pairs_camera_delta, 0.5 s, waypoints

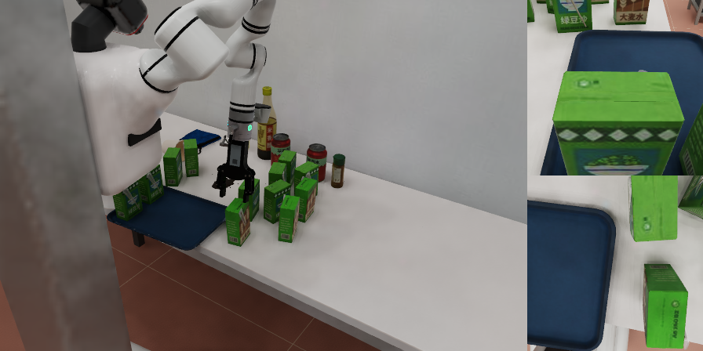R -70 44 1185, -9 95 30, 92 20 -34, 55. L -366 70 1409, 63 78 5, -49 44 -75, 0. Camera 788, 0 -86 -51

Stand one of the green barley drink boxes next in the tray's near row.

R: position x=+5 y=+25 z=+41 grip=+1 | L: position x=+0 y=+0 z=+0 rotation rx=+0.0 ry=+0.0 rz=+0.1
